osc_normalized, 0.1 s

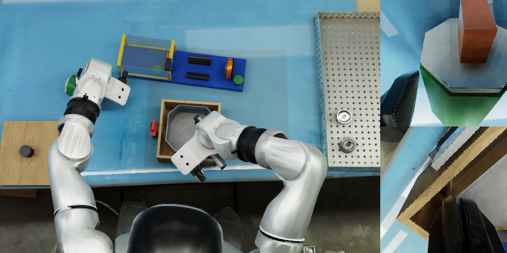R 248 -39 56, -5 3 -100, 69 72 -1, 3. L 372 268 25, 8 38 -92, -98 20 -1, 67. Camera 81 -17 955, 24 2 -97, 10 -99 0

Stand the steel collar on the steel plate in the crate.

[0.003, 0.000, -0.001, 0.000, 0.000, 0.000, 1.00, 0.000, 0.000, 0.000, 0.000, 0.000, 0.000, -0.59]
